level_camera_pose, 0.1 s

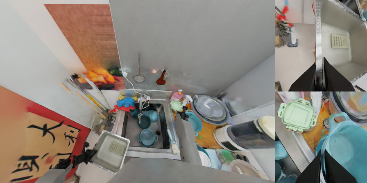R 464 793 290, 49 81 31, 78 -26 -56, 8. L -373 865 3, 54 75 38, 84 -44 -32, 14. Base. Camera 1159, 0 79 62, 100 0 0
R616698323549581531578474444008 L407716251554575538584456468014 B500500500

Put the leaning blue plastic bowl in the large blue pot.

R617702323549581531578475442000 L407716251555574539583455468026
